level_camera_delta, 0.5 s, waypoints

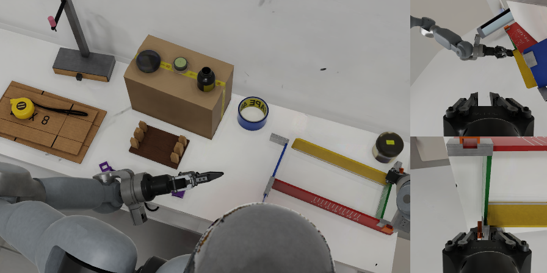R 513 1228 502, 19 81 56, -92 -6 39, 21. L 33 1129 454, 96 -26 7, 19 85 50, 24. Camera 1300, 0 90 44, 100 0 0

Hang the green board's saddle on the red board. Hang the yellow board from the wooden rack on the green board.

R499511500497500497479 L500500500500500500501
